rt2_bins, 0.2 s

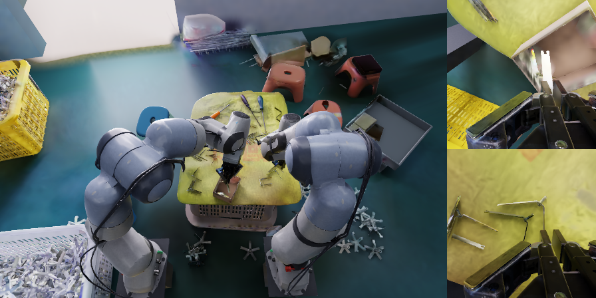R 406 -329 46, -11 -7 -99, 55 -83 0, 11. L 302 -50 111, -37 16 -91, 44 -84 -32, 10. Camera -190 -26 1188, 52 -1 -85, -2 -100 0

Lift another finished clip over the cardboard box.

0 128 128 128 128 128 128 221 128 128 128 128 128 128 255
